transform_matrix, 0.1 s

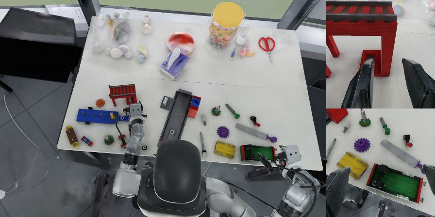R 166 -360 185, 73 31 -61, 38 -92 -1, 86. L 367 187 58, 94 23 -26, 23 -97 -4, 31. Camera -41 37 993, 39 2 -92, 9 -100 2
right matrix: 0.571 0.381 0.727 0.166 0.226 -0.924 0.307 -0.360 0.789 -0.011 -0.614 0.185; gripper: 0.086
left matrix: 0.264 0.229 0.937 0.367 0.026 -0.973 0.230 0.187 0.964 -0.036 -0.263 0.058; gripper: 0.031

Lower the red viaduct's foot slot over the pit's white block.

right matrix: 0.570 0.381 0.728 0.167 0.226 -0.924 0.308 -0.360 0.790 -0.011 -0.613 0.185
left matrix: 0.262 0.226 0.938 0.368 0.027 -0.974 0.227 0.187 0.965 -0.033 -0.261 0.057; gripper: 0.030
